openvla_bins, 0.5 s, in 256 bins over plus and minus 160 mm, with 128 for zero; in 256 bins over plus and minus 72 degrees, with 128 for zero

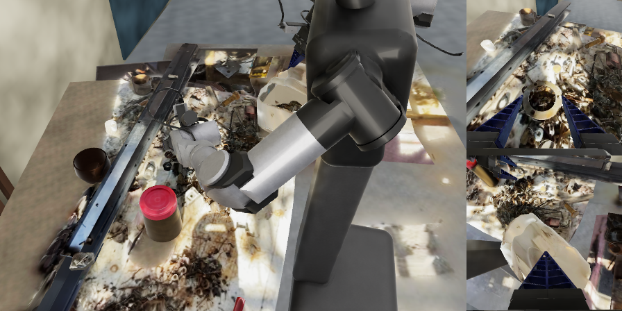R 198 -307 1362, -53 75 41, -22 -58 78, 0. L -156 -49 1266, -21 -6 98, 96 -22 19, 82. Camera 985, 0 -68 -73

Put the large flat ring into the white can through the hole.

128 128 128 128 128 128 0 223 101 109 135 139 143 186
